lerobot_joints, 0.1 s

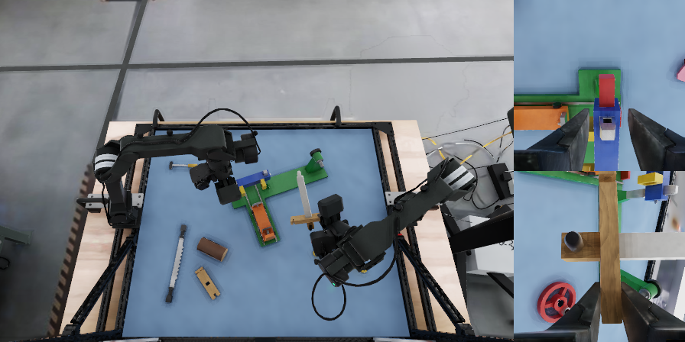R joints 34 96 75 -75 45 14, -55 -166 178, 62 35 -71, 67 24 70, 12. L joints 11 108 98 -81 0 171, 65 117 166, 0 0 -100, 94 33 0, 26. Camera -301 10 1031, 42 1 -91, 0 -100 -1
{"right_j1.pos": 33.9, "right_j2.pos": 95.8, "right_j3.pos": 74.7, "right_j4.pos": -74.7, "right_j5.pos": 44.7, "right_j6.pos": 14.1, "right_grip.pos": 15, "left_j1.pos": 10.6, "left_j2.pos": 108.1, "left_j3.pos": 97.8, "left_j4.pos": -80.8, "left_j5.pos": -0.3, "left_j6.pos": 171.4, "left_grip.pos": 33}

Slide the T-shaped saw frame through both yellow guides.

{"right_j1.pos": 34.4, "right_j2.pos": 94.5, "right_j3.pos": 69.6, "right_j4.pos": -71.5, "right_j5.pos": 50.1, "right_j6.pos": 6.4, "right_grip.pos": 0, "left_j1.pos": 10.6, "left_j2.pos": 108.1, "left_j3.pos": 97.8, "left_j4.pos": -80.8, "left_j5.pos": -0.3, "left_j6.pos": 171.4, "left_grip.pos": 34}
